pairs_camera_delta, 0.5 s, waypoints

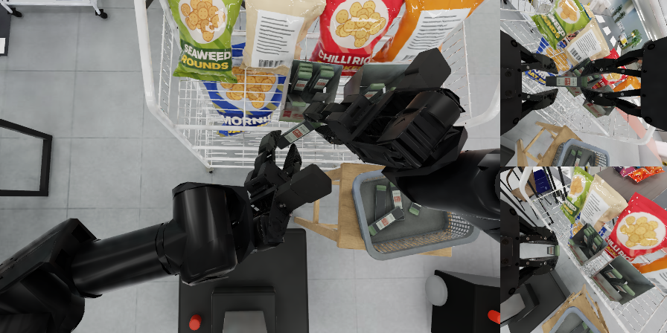R 128 -87 567, -26 -17 95, 70 64 31, 29. L 78 -57 621, 28 -66 70, 71 63 31, 42. Camera 697, 3 -11 -99

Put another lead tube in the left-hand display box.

R: position x=+3 y=-4 z=-2 rotation rx=+1.8 ry=+1.9 rz=-2.3 grip=-10 | L: position x=-26 y=+36 z=-38 rotation rx=-19.7 ry=+22.0 rz=+2.9 grip=+1
